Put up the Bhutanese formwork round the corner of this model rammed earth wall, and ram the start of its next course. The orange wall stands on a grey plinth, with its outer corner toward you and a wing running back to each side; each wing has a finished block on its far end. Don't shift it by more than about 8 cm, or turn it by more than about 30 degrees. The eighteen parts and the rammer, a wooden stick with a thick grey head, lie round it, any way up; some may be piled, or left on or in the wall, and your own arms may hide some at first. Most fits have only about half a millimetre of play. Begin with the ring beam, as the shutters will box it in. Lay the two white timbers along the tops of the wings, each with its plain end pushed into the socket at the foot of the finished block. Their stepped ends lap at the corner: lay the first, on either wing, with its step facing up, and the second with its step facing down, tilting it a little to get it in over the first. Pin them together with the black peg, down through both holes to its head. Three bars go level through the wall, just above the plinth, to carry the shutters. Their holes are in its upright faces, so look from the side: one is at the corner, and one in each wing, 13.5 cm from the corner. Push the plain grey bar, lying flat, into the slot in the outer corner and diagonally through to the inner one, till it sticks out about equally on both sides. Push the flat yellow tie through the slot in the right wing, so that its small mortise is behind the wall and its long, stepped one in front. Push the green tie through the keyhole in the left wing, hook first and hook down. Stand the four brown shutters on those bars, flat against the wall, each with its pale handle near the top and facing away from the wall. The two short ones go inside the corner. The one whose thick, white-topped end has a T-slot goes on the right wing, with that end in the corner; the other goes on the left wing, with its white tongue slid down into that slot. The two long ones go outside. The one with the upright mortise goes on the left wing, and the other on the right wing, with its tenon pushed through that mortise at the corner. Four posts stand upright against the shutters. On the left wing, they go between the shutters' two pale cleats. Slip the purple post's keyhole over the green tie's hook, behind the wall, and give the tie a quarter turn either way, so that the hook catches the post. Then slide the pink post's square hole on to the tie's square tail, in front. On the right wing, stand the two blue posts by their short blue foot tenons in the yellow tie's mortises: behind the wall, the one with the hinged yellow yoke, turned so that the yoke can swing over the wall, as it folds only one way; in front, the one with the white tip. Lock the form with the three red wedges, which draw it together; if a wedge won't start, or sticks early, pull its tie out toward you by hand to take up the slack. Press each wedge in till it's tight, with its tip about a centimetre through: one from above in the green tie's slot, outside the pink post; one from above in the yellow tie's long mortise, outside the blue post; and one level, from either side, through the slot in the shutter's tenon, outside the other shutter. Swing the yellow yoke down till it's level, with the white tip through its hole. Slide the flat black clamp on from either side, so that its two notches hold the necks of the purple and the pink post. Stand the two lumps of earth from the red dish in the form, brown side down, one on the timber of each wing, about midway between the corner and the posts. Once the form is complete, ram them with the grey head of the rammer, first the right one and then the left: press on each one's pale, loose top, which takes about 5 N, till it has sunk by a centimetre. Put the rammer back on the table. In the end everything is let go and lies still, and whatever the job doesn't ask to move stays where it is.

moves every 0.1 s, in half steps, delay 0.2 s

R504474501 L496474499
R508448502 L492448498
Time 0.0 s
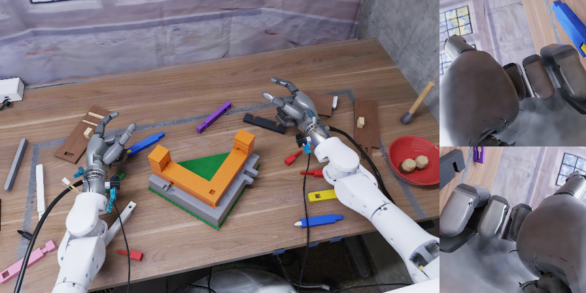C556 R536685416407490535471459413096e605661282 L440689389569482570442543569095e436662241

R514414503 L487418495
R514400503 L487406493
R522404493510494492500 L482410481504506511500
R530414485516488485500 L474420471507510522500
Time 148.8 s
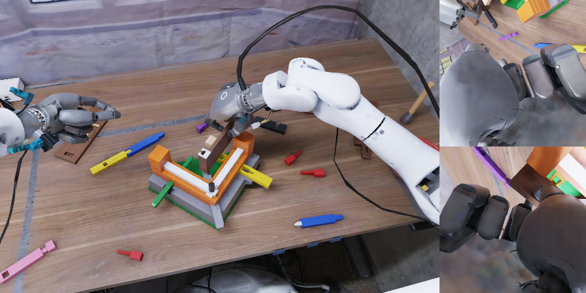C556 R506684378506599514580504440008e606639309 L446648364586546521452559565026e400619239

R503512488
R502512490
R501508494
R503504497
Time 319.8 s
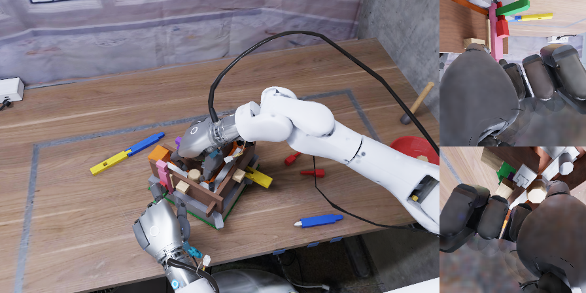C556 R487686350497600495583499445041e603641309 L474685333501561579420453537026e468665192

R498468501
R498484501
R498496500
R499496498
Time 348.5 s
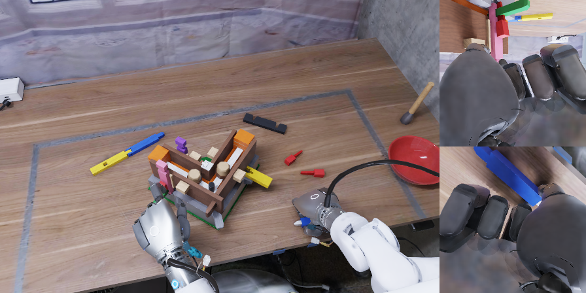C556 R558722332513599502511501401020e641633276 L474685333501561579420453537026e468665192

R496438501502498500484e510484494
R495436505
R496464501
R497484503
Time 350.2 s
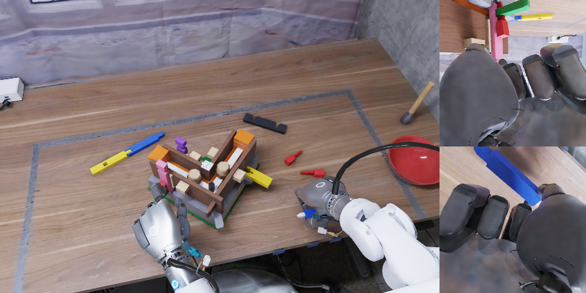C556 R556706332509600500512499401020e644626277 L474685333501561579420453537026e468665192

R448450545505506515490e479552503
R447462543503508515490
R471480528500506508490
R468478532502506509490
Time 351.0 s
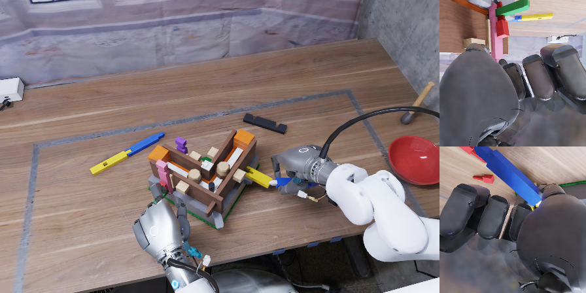C556 R537688345487599504506505400020e638634281 L474685333501561579420453537026e468665192

R448466531503508530490
R450460531506508536490
R460464523503506538490
R474470516504508536490
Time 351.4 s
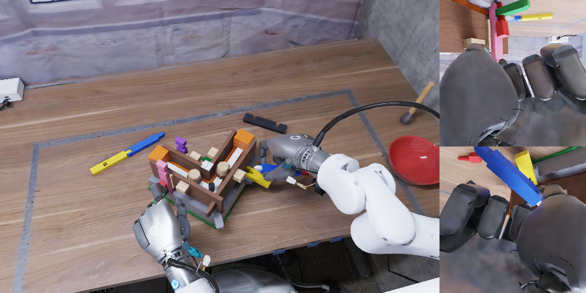C556 R527682351471595508501508400020e633643279 L474685333501561579420453537026e468665192

R480468516504508536490
R483472510504506536490
R489472512504508536490
R492474508504508536490
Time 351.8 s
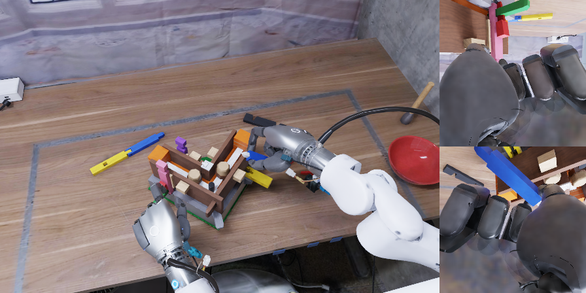C556 R520673354447584513495512401020e631650267 L474685333501561579420453537026e468665192

R494474507504506536490
R499476506504506536490
R501476506506506536490
R503478505506506536490
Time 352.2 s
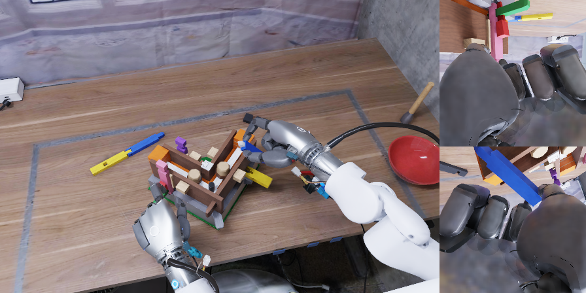C556 R517665356427566518488514402020e628655253 L474685333501561579420453537026e468665192

R505480505504508536490
R514496511500514533490
R519508515499520533490
R522522513495524530490
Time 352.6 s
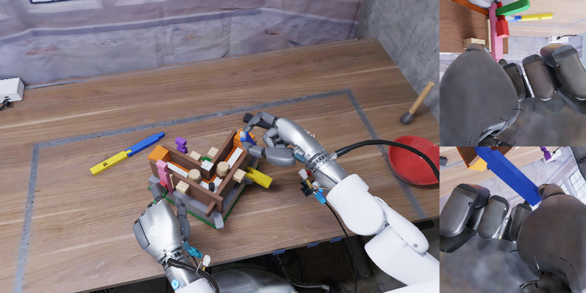C556 R517659357414544525479515403020e624658242 L474685333501561579420453537026e468665192

R521530509494524527490
R521536509494524527490
R519542508494524527490
R509548506493520523490
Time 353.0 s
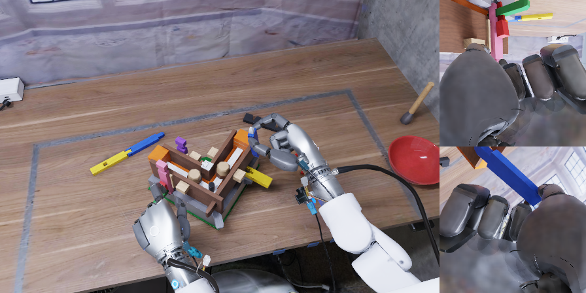C556 R522661360412526540461508408020e616662233 L474685333501561579420453537026e468665192

R501548504494516517490
R497540503495512513490
R496524501496506507490
R494518501499504504490
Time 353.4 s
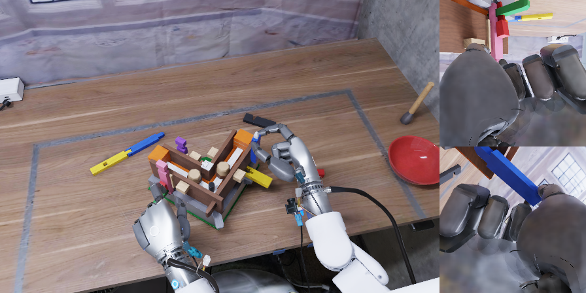C556 R524669362415515551448498414020e607664228 L474685333501561579420453537026e468665192

R493516503
R491520502497502503490
R493516503
R494514501
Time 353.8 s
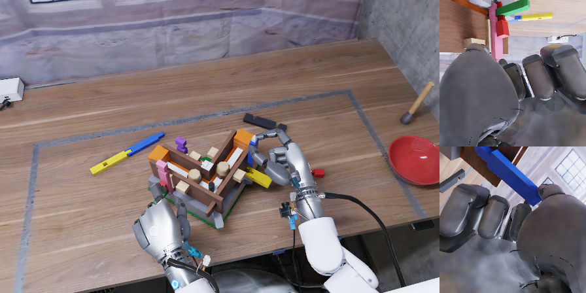C556 R523672362416513553446496416020e604665228 L474685333501561579420453537026e468665192

R494516501500502502490
R494514501
R496508501
hold
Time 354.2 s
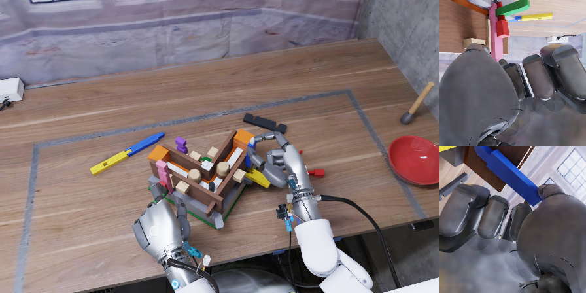C556 R522675362417513554445495416020e603666229 L474685333501561579420453537026e468665192

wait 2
R498508500
R498514501
R498512501
R498512501
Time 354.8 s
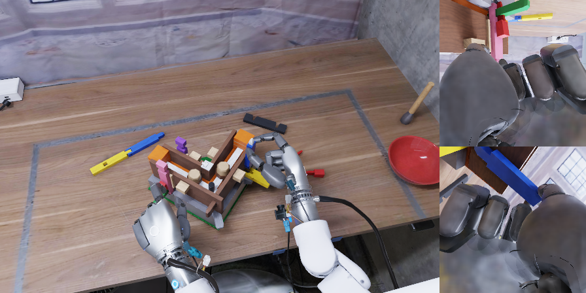C556 R522676362417513554445495417020e602666229 L474685333501561579420453537026e468665192

R498512500
R498512500
R498510500
R498512500
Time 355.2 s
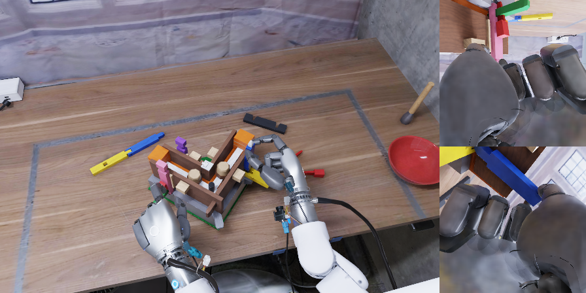C556 R521678363417513554445495417020e602666230 L474685333501561579420453537026e468665192

R498510500
R498508500
R500504500
hold
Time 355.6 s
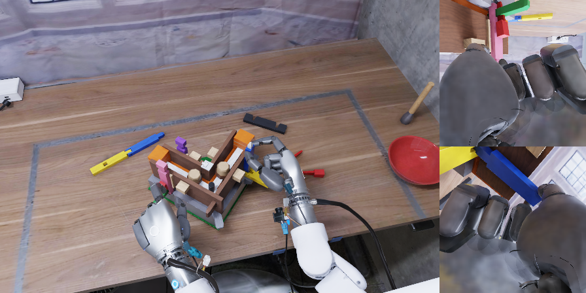C556 R521680363417512554445495417020e602666230 L474685333501561579420453537026e468665192

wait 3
R500508500
R500514500500498500490
R500518500
R500522500
R500516500500498500490
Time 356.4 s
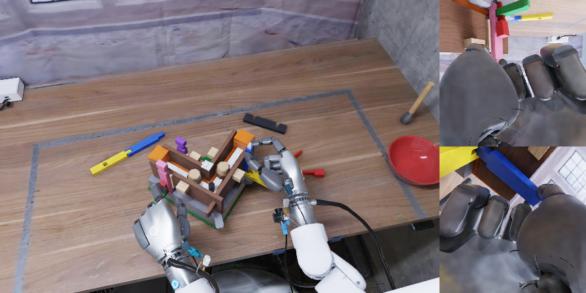C556 R521681363416512554446495416020e602667231 L474685333501561579420453537026e468665192

R500512500
R500508500
R498506500
hold
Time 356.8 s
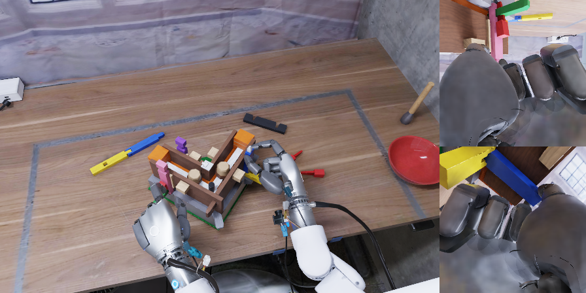C556 R521684363416512553446495416020e602667232 L474685333501561579420453537026e468665192

hold
R498502500500498500514
R498502500500498500510
R498502500500500500507
hold
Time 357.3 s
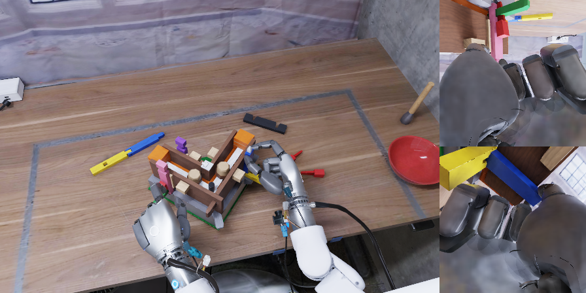C556 R521685363416512553447495416022e602667232 L474685333501561579420453537026e468665192

hold
hold
R502502499500500500516
R505504495500500500516
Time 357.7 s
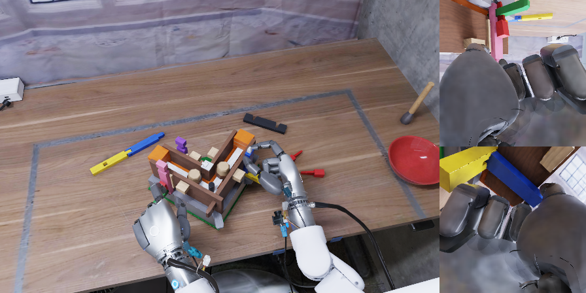C556 R521685363416512553446495416024e602667232 L474685333501561579420453537026e468665192

R512496491500500500508
R519490488
R526478486
R528472484
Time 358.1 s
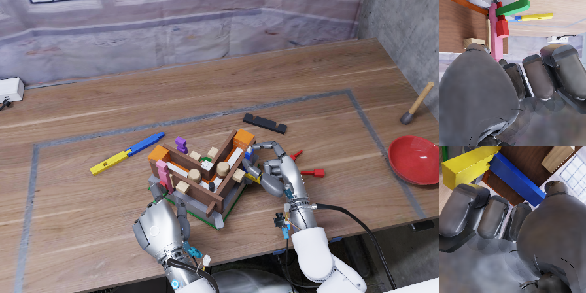C556 R522685361416512553447495416039e603666231 L474685333501561579420453537026e468665192

R531472483
R529472482
R519482488
R507490496
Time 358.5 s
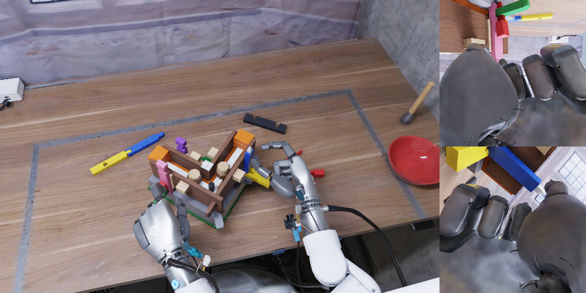C556 R527680358416512553447495416039e607664227 L474685333501561579420453537026e468665192

R502496499
hold
hold
R500496500
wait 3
R495474505504494499500 L494476507498504500500
R491452512507488497500 L487452511496506499500
R491448522510484494485 L472436524494510499508
